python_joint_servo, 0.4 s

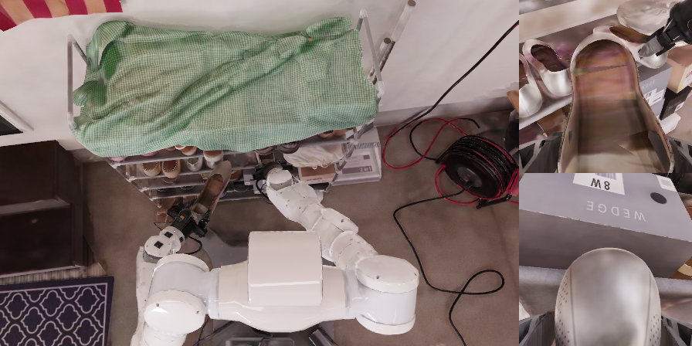R joints -57 -99 34 -18 -137 -7 13, 503 11 -122, 61 16 -78, -25 97 0, 58. L joints 121 -71 -99 -89 -3 -5 -36, 307 236 -31, 72 -45 -53, -53 -85 0, 64. Camera -39 48 1362, 32 0 -95, 0 -100 1
right.servo_j([-0.996, -1.727, 0.587, -0.319, -2.386, -0.124, 0.235])
right.gripper.move(0.058)
left.servo_j([2.111, -1.240, -1.735, -1.545, -0.046, -0.082, -0.626])
left.gripper.move(0.064)

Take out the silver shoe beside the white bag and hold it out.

right.servo_j([-1.128, -1.536, 0.577, -0.738, -2.386, -0.259, 0.339])
right.gripper.move(0.018)
left.gripper.move(0.023)
